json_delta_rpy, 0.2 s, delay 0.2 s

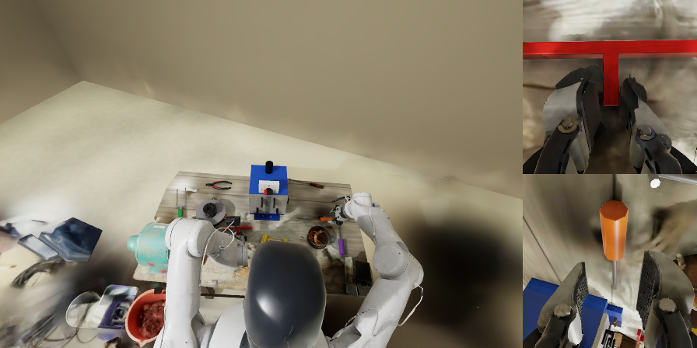R 590 -306 64, 28 25 -93, -95 -3 -30, 39. L 472 172 21, 72 10 -69, 14 -99 0, 12. Camera -42 31 1106, 65 4 -76, 9 -100 2

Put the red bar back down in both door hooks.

{"right": {"position": {"x": 0.2, "y": -0.7, "z": 0.2}}, "left": {"position": {"x": 0.5, "y": -2.7, "z": 22.0}, "rotation": {"roll": 0.2, "pitch": 0.2, "yaw": 0.0}, "grip": 0.00}}
